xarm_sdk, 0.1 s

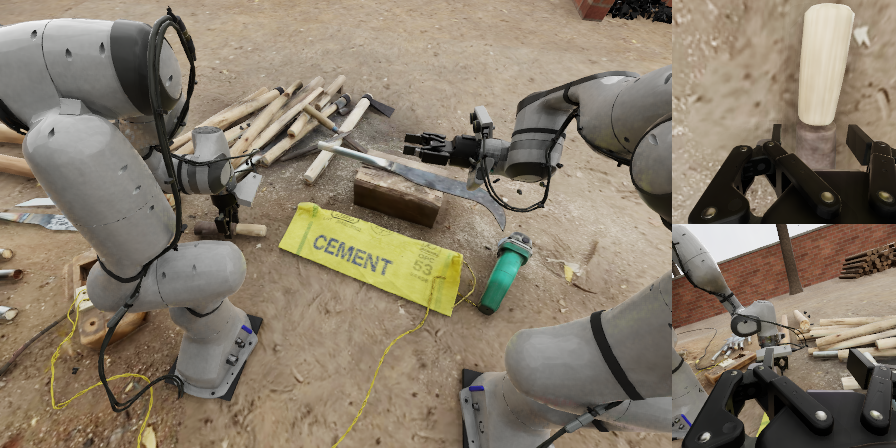R 477 -16 331, 0 100 0, 95 0 -31, 80. L 311 466 17, -19 -1 -98, -97 -17 19, 71. Camera -175 10 844, 57 13 -81, 24 -97 1
right.set_servo_cartesian([476.5, -16.2, 330.7, -89.8, -71.8, 0.0])
right.set_gripper_position(762)
left.set_servo_cartesian([310.9, 466.3, 17.2, 168.8, 1.1, -80.2])
left.set_gripper_position(677)

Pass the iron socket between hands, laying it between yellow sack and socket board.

right.set_servo_cartesian([478.7, -15.6, 329.7, -89.8, -71.8, -0.1])
right.set_gripper_position(766)
left.set_servo_cartesian([313.1, 466.9, 57.7, 168.9, 1.1, -80.1])
left.set_gripper_position(673)
